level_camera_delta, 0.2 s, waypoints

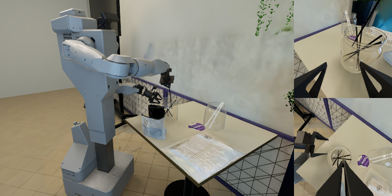R 170 383 1304, 30 78 55, 93 -11 -35, 5. L 113 541 1413, 86 39 -32, -35 0 -94, 89. Camera 675, 0 34 94, 100 0 0

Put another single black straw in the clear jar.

R503540508501499501499
